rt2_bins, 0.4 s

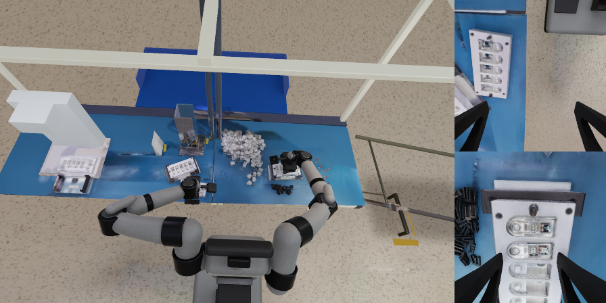R 521 -265 66, -4 14 -99, 99 13 -2, 56. L 303 203 163, -1 3 -100, -100 -6 0, 89. Camera -99 39 1352, 48 1 -88, 6 -100 2

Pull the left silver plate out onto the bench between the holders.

0 126 131 140 129 129 130 94 128 128 128 128 128 128 3
